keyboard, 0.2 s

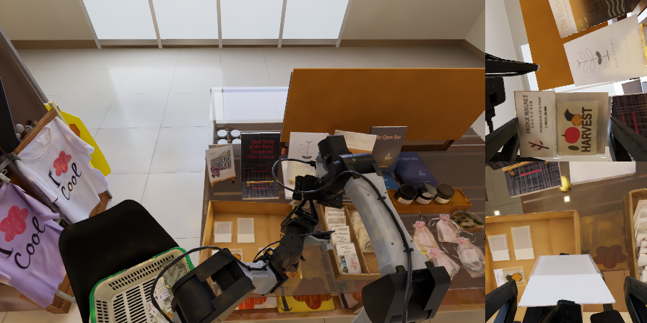R 206 634 428, -18 94 30, 97 22 -8, 88. L 194 665 423, 36 -10 93, -21 96 18, 76. Camera 876, 1 74 67, 100 -2 0

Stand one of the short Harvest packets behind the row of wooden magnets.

L> x6
